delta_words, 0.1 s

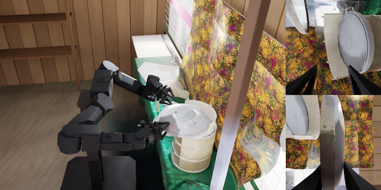R 122 913 1056, 82 -3 57, -2 -100 -2, 34. L 177 982 1372, 71 26 -65, -19 97 18, 58. Base. Camera 1397, 0 56 83, 100 0 0

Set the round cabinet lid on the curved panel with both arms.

R right 31 down 1 away 22 ccw 2 close 34 L up 23 near 12 tipnear 4 ccw 1 tipright 4 open 2 B500500500
